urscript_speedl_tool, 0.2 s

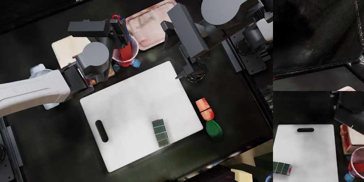R 92 491 166, -68 67 -31, -41 1 91, 73. L -60 572 319, 15 9 98, 96 -26 -13, 48. Camera 735, 0 98 19, 100 0 0

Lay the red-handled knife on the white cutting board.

speedl(in_tool([0.000, 0.000, 0.000, 0.00, 0.00, 0.00]), a=5) # right
rq_move(5) # right
speedl(in_tool([0.001, 0.001, 0.003, 0.00, 0.00, 0.00]), a=5) # left
rq_move(90) # left
